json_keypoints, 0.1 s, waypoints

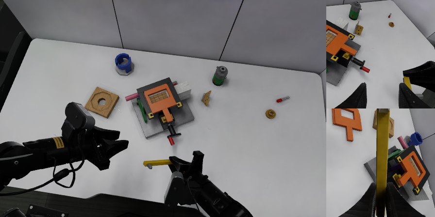R 224 -54 201, 54 63 -56, 78 -14 61, 10. L 238 83 299, 44 -69 -57, -58 -71 41, 34. Camera 101 -46 870, 38 6 -92, 16 -99 0
{"right": {"points": [158.5, -129.3, 267.7, 212.2, -51.8, 192.0, 235.3, -55.9, 210.0]}, "left": {"points": [185.4, 166.3, 367.8, 222.3, 64.2, 309.9, 253.4, 102.2, 287.8]}}

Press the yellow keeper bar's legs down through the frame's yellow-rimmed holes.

{"right": {"points": [144.7, -138.6, 292.8, 212.5, -53.0, 242.1, 225.2, -56.5, 257.2]}, "left": {"points": [186.4, 148.6, 374.3, 213.5, 39.7, 324.0, 239.1, 74.5, 291.5]}}
